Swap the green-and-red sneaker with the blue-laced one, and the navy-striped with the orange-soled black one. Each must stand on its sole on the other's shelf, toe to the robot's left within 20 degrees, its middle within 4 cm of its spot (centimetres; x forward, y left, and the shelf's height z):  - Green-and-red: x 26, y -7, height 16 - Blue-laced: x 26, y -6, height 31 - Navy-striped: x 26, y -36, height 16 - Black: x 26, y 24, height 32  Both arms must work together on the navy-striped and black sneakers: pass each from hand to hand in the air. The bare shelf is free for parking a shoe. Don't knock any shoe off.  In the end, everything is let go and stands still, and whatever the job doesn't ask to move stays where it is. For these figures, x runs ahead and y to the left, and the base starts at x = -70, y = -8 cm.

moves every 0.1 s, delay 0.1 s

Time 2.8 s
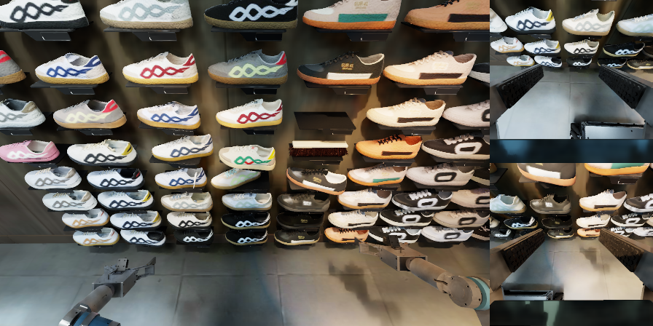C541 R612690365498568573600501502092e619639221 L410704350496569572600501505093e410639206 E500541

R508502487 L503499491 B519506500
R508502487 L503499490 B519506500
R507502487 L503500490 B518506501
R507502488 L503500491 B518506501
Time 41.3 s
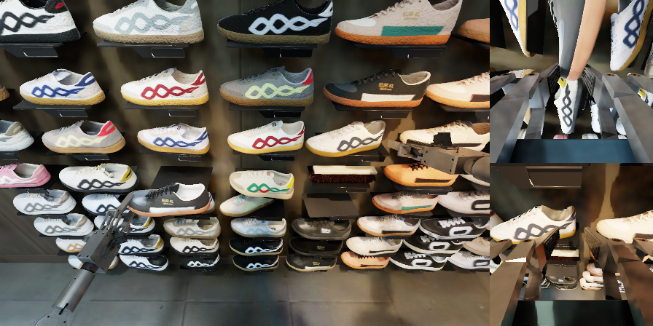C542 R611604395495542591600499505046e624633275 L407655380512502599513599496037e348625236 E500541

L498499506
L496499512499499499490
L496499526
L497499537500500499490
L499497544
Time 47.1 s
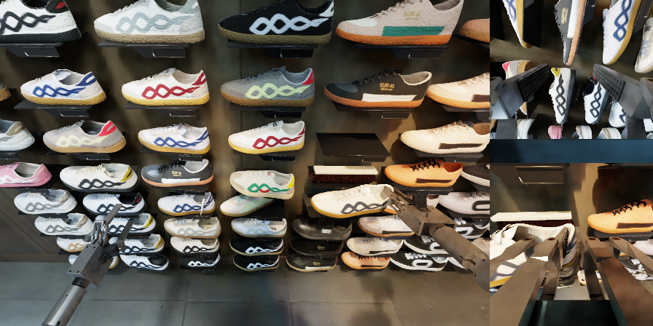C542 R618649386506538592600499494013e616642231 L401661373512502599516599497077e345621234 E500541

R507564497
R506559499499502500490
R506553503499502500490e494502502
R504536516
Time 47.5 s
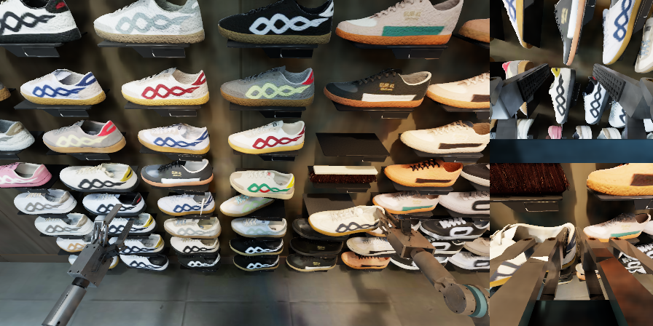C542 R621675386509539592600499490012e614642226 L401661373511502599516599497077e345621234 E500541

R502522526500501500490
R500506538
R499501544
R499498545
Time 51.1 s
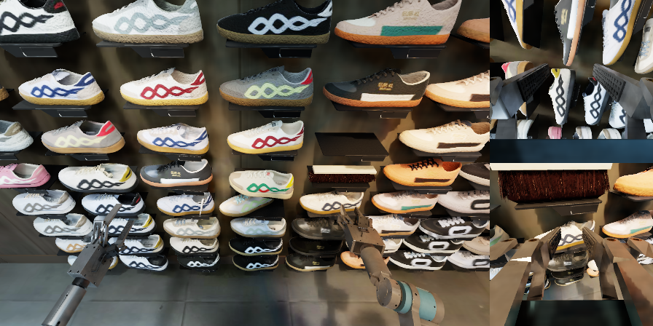C542 R588669385519539590598500479040e565639226 L401661373511502599516599497077e345621234 E500541

R437477490499506502500e478488495
R439476490498505498500
R440474490498505497505
R440474491499505498505e505510524
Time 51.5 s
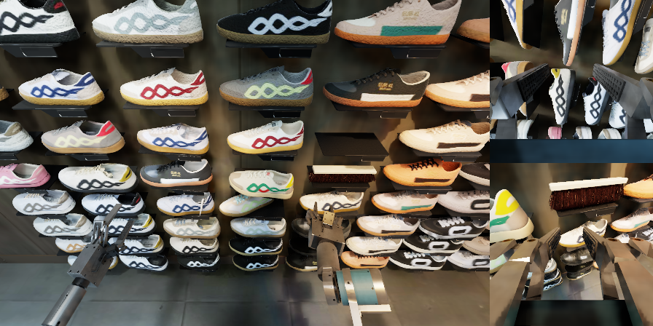C542 R562660380527542587595502470042e551633226 L401661373511502599516599497077e345621234 E500541

R441474493499504499505e507511538
R444475494499504499500
R457480501500504499500
R469484509500503499500e505500554
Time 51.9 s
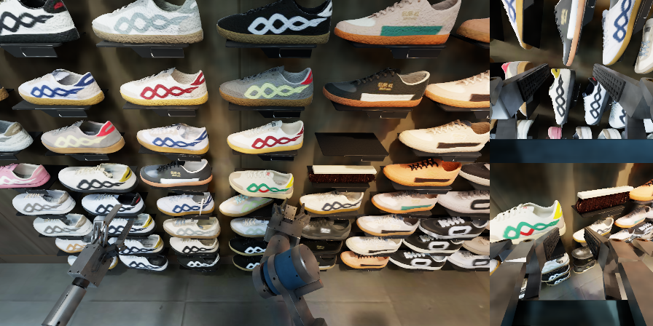C542 R537651377533543584593501463046e551636241 L401661373511502599516599497077e345621234 E500541

R485491512e508500541
R496495512
R499498506
R500500501e505502505
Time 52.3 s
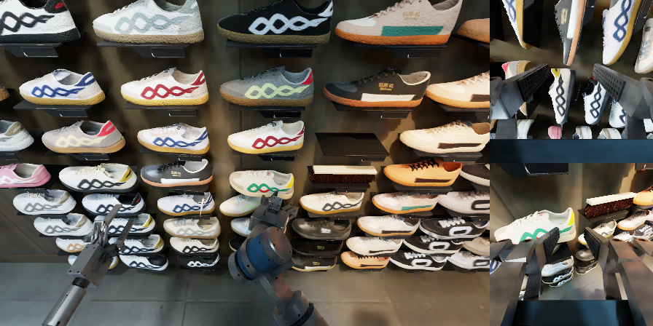C542 R531647380535543583592500461046e552635255 L401661373511502599516599497077e345621234 E500541

Re506502504
hold
hold
hold
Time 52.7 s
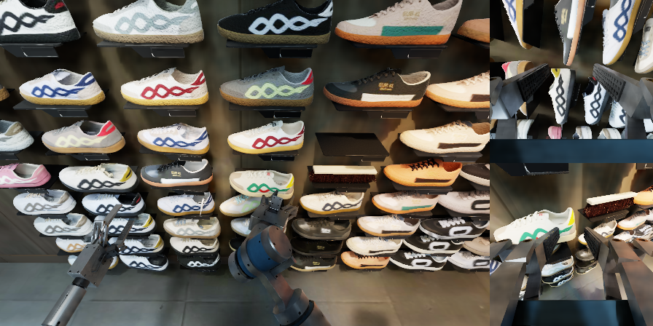C542 R531648381535543583592500461046e554635258 L401661373511502599516599497077e345621234 E500541

R501498505
R503497511
R507495521e515500528
R509494528501499500500e520499538
R513498531
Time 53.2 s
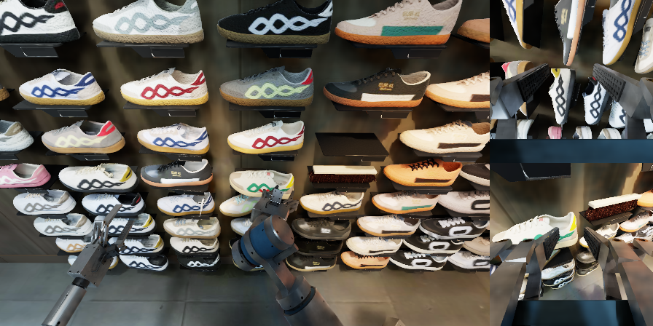C542 R533646387535543583592501461046e556635264 L401661373511502599516599497077e345621234 E500541

R512504529
R511509524
R510510522e518497525
R510509518e520497525
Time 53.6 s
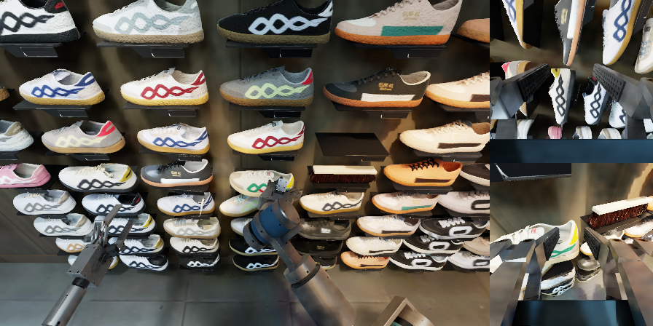C542 R537649398534543584592501462046e561634273 L401661373511502599516599497077e345621234 E500541

R509507515
R506505510
R504503506
R502502503500500500460e507498508
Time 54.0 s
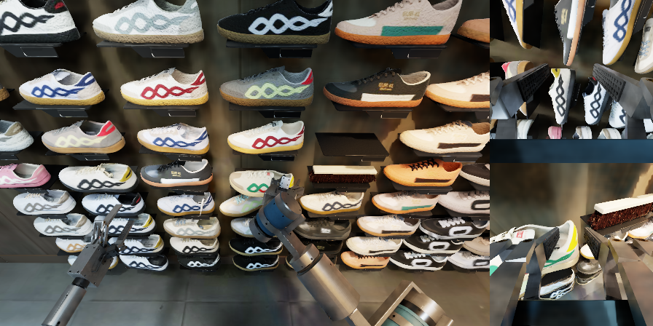C542 R540652404535543584592500462046e566633279 L401661373511502599516599497077e345621234 E500541

R501500501500500500460e506498507
R501499500500500500467
R500500500500501501483
R500500500500501501484
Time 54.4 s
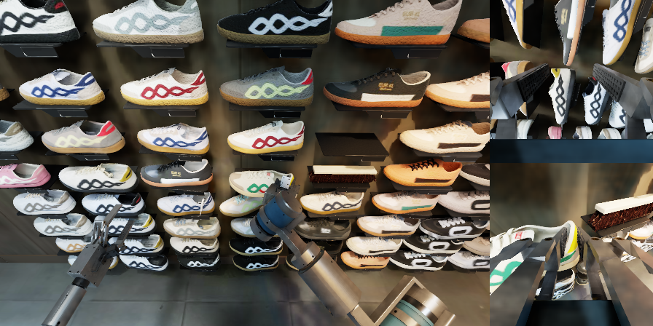C542 R541652404534543584592500462017e567633281 L401661373511502599516599497077e345621234 E500541

R500499500500500500484
R501494500
R500490499500500501490
R500488498
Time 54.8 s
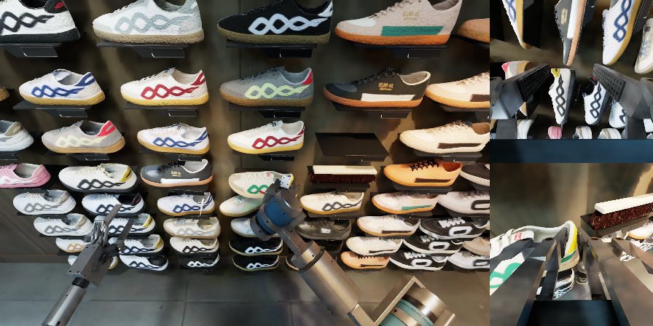C542 R541652404534544583592500462016e567633281 L401661373511502599516599497077e345621234 E500541

R500488498500500502490e507497509
R500493499e506497509
R501497501
hold
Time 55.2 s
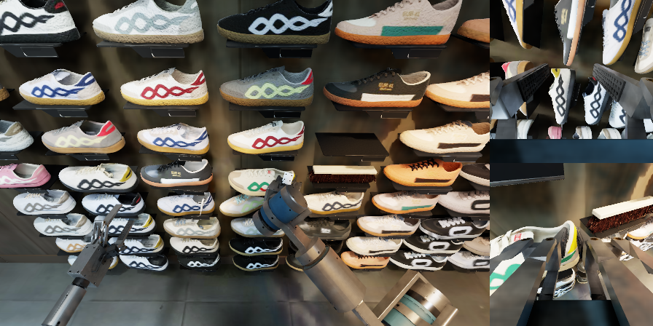C542 R541648403533544583592502462015e569632283 L401661373511502599516599497077e345621234 E500541

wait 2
R499499495
R500500491
R500500478500496500490
R500499467500492500490
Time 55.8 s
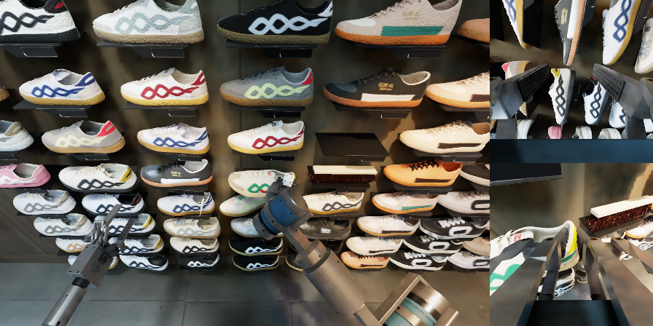C542 R541647400532544584593502463015e571634281 L401661373511502599516599497077e345621234 E500541

R510496466500489500490e542520478
R520490468500487500490e553517479
R537480480500492500490
R550471492
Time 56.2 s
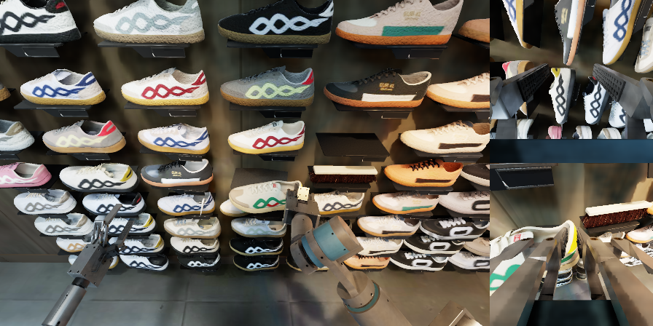C542 R546644386518544588598502479015e588641273 L401661373512502599516599497077e345621234 E500541

R556466499500500500490
R557466500
R558464501
R557464501e527493505
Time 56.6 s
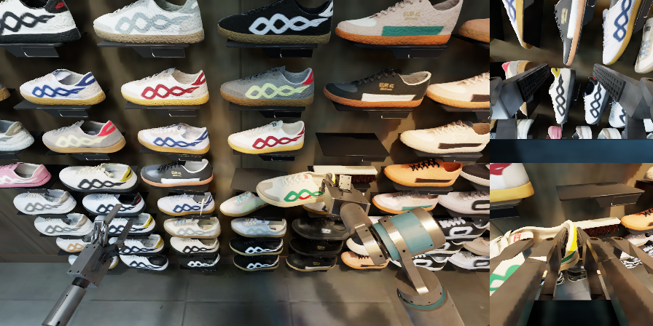C542 R569630385516545588598501481015e603640274 L401661373511502599516599497077e345621234 E500541

R557464501e525491505
R556465500500500500490
R557465501
R557464502
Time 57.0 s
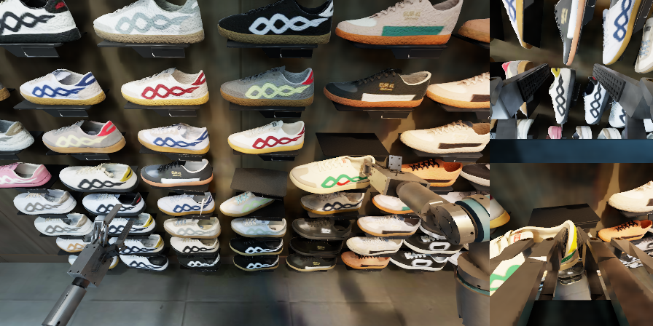C542 R591616386517545588598501481015e614636277 L401661373511502599516599497077e345621234 E500541

R545471509501501500490
R534478516
R519488528
R508495539
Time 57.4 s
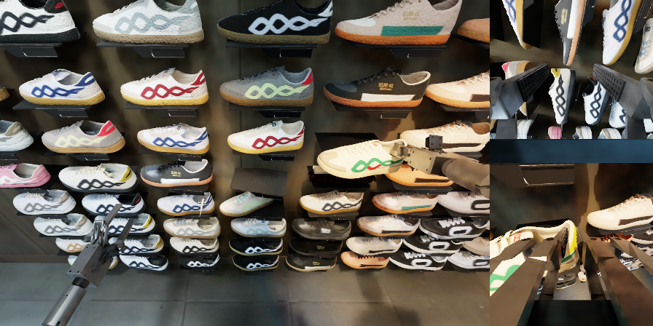C542 R612603392517544588598501480015e624629283 L401661373512502599516599497077e345621234 E500541

R501499543
R499500544
R499503537
R499505530
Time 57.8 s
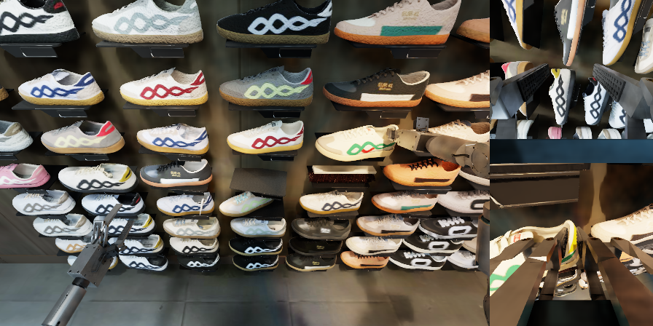C542 R613603410517544588598501480015e621626290 L401661373511502599516599497077e345621234 E500541

R499507520
R500509512
R500507506
R499504502
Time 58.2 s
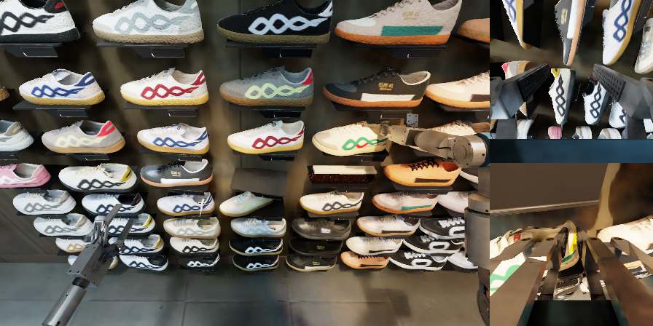C542 R613606418517543588598501480015e620625292 L401661373511502599516599497077e345621234 E500541

R500503501
hold
hold
hold
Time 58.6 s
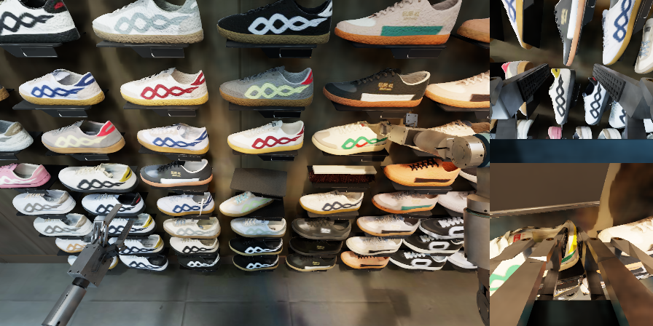C542 R613606418517543589598501480015e619625292 L401661373511502599516599497077e345621234 E500541

R500501499500500500523
R500501499500500500523
R500501500499500499519
hold
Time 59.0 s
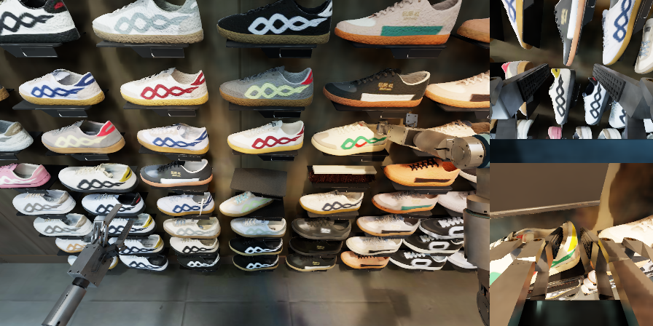C542 R612606418517543589598502480034e619625291 L401661373511502599516599497077e345621234 E500541

hold
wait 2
R499497496
R497495492
R495490482
